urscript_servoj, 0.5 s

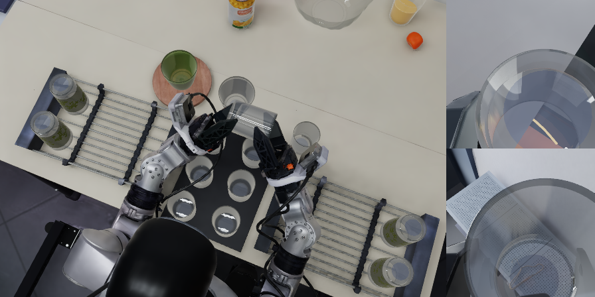R joints -25 -4 -8 -16 78 38 23, 322 -29 271, 52 63 58, 75 -2 -66, 60. L joints -26 2 4 -9 -72 28 -35, 323 21 273, 45 -57 69, -83 2 56, 53. Camera 41 -69 1020, 27 11 -95, 38 -93 0
servoj([-0.4381, -0.0757, -0.1440, -0.2771, 1.3580, 0.6561, 0.3999]) # right
rq_move(71) # right
servoj([-0.4524, 0.0401, 0.0723, -0.1578, -1.2487, 0.4813, -0.6105]) # left
rq_move(90) # left

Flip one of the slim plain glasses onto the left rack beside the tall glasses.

servoj([-0.3817, -0.2320, -0.2231, -0.2982, 1.4226, 0.7439, 0.4345]) # right
rq_move(0) # right
servoj([-0.3724, 0.1062, 0.1440, -0.3167, -1.3131, 0.5578, -0.3955]) # left
rq_move(215) # left
